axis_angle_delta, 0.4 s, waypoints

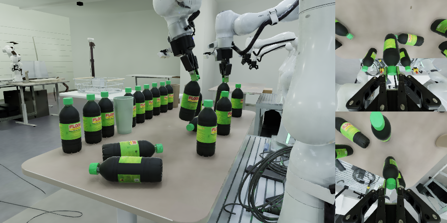R 351 -291 217, -5 -5 -100, 50 -87 2, 32. L 396 83 252, -34 -1 -94, 4 -100 -1, 31. Camera 98 962 315, 42 -88 -22, -90 -43 1

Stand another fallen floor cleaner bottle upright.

right position: -2.3 0.2 0.1; rotation: -0.05 0.09 -0.99 22.1; gripper: 0.0
left position: -4.0 -0.1 -0.7; rotation: -0.06 0.28 0.96 12.3; gripper: 0.0
